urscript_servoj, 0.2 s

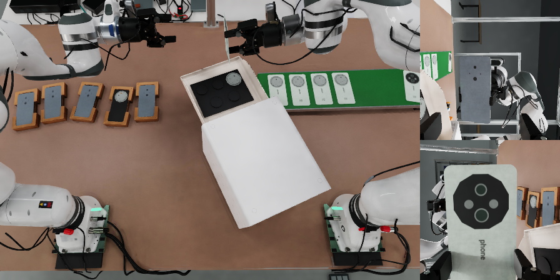R joints -4 13 32 -115 89 122 -36, 518 -48 377, -2 98 -21, 3 -21 -98, 73. L joints -3 13 -13 -117 -98 104 41, 555 129 404, 2 -100 0, -1 0 100, 88. Camera -76 3 1047, 35 2 -94, -1 -100 -2
servoj([-0.0660, 0.2214, 0.5548, -2.0026, 1.5594, 2.1351, -0.6290]) # right
rq_move(47) # right
servoj([-0.0604, 0.2252, -0.2223, -2.0340, -1.7055, 1.8214, 0.7180]) # left
rq_move(5) # left

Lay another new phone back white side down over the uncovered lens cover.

servoj([0.0464, 0.4217, 0.6113, -1.8080, 1.6906, 2.2178, -0.7009]) # right
rq_move(74) # right
servoj([-0.0679, 0.2422, -0.2274, -2.0162, -1.7037, 1.8277, 0.7069]) # left
rq_move(6) # left
